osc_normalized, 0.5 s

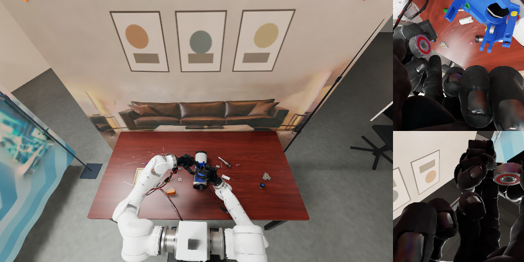R 390 6 298, 17 96 -23, -52 -12 -85, 22, tips -51 -137 167, -24 -165 159, -30 -151 102, -14 -149 95, -3 -130 70. L 395 10 300, -52 -61 -60, 82 -55 -15, 36, tips -32 134 202, -13 168 192, -1 133 118, 2 131 100, 14 126 83. Camera -71 -30 1282, 63 4 -77, 4 -100 -2

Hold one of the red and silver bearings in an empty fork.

[0.000, 0.000, 0.000, 0.000, 0.000, 0.000, 0.69, 0.000, 0.000, 0.000, 0.000, 0.000, 0.000, 0.000, 0.000, 0.000, 0.000, 0.000, 0.000, 0.000, 0.000, 0.000, -0.015, -0.009, -0.025, 0.000, 0.000, 0.000, 0.23, 0.000, 0.000, 0.000, 0.000, 0.000, 0.000, 0.000, 0.000, 0.000, 0.000, 0.000, 0.000, 0.000, 0.000, 0.000]
